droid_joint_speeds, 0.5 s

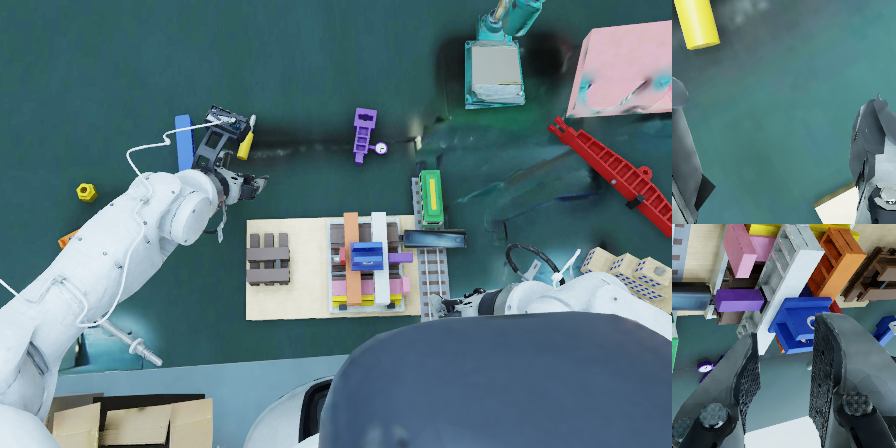R joints -73 -34 56 -138 156 -38 -72, 258 -113 188, 15 42 -89, -34 87 35, 22. L joints 27 -50 -4 -73 14 4 -27, 539 187 67, 49 -34 -81, -48 -87 7, 65. Camera 170 52 1050, 26 -2 -97, -7 -100 0

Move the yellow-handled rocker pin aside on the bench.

[0.00, 0.00, 0.00, 0.00, 0.00, 0.00, 0.00, 0.81, -0.02, -0.16, -0.11, 0.17, 0.02, 0.20, -0.23, 0.45]
